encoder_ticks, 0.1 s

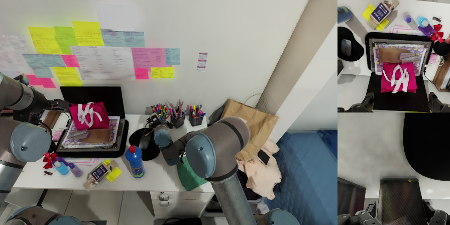R joints 124 -45 104 -197 -115 22, 610 52 48, 80 3 -60, -3 100 1, 76. L joints 73 -126 111 -103 -81 -16, 377 453 434, 50 1 -87, -4 100 -1, 88. Camera -97 45 947, 66 -4 -75, -4 -100 2
3460,1539,3229,-195,742,2294,76,2878,613,3310,875,1126,1862,88

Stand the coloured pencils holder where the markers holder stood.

3460,1539,3230,-195,742,2294,42,2878,613,3310,875,1126,1862,88
